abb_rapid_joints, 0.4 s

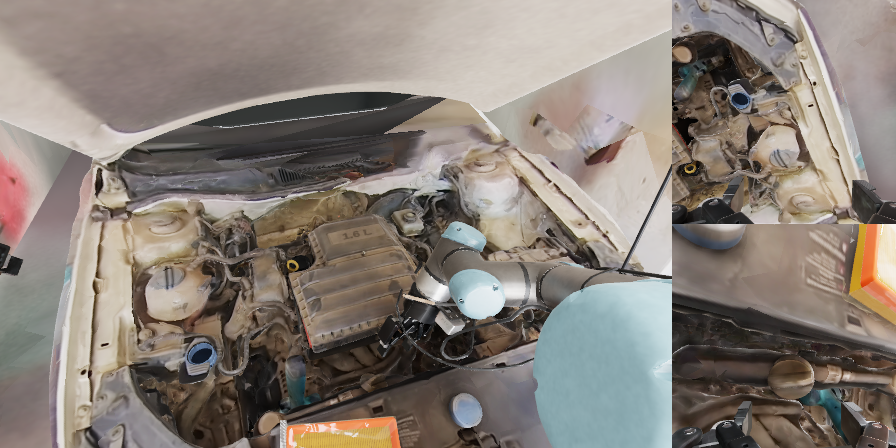R joints 89 -69 109 -116 -68 -34, 496 -162 61, -21 38 -90, -45 78 43, 75. L joints 71 -127 111 -103 -83 -16, 372 435 434, 48 -3 -88, 2 100 -2, 88. Camera 44 -41 776, 78 2 -62, 2 -100 0
T_ROB_R: MoveAbsJ [89.1,-69.1,108.5,-115.5,-68.2,-33.5], vmax, fine, tool0;
T_ROB_R: g_MoveTo 74.6;
T_ROB_L: MoveAbsJ [71.3,-126.6,111.3,-102.6,-82.8,-15.6], vmax, fine, tool0;
T_ROB_L: g_MoveTo 87.5;

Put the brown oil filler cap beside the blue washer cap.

T_ROB_R: MoveAbsJ [88.4,-63.6,108.6,-115.8,-63.9,-43.7], vmax, fine, tool0;
T_ROB_R: g_MoveTo 74.5;
